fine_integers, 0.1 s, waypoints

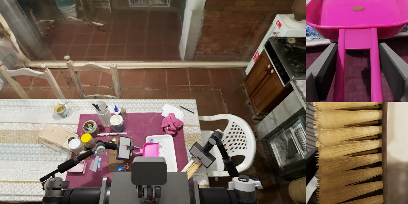R 264 -303 93, -16 17 -97, 72 70 1, 66. L 354 89 68, 3 -84 -54, -100 0 -6, 32. Camera -85 -9 1349, 56 0 -83, 0 -100 0
26417,-30340,9335,-11353,-26930,-1430,6582,35408,8880,6761,16086,-16562,9373,3217

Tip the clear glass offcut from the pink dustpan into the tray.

26394,-30382,9318,-11241,-26938,-1599,5437,35421,8881,6743,16095,-16542,9366,2177
